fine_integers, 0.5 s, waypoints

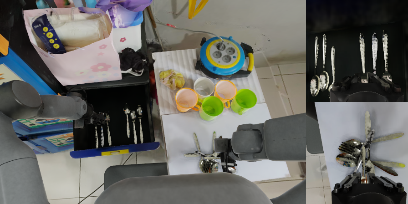R 216 -291 34, -1 -2 -100, 100 -7 -1, 18. L 449 206 -189, 0 -26 -96, 2 96 -26, 16. Camera 102 -17 976, 36 -2 -93, -6 -100 0
21618,-29141,3402,22958,21339,-334,1786,44855,20554,-18864,295,31126,-4191,1612

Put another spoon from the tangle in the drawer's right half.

21493,-29127,1971,23074,21406,179,1674,44780,21311,-16437,278,31148,-4133,1694
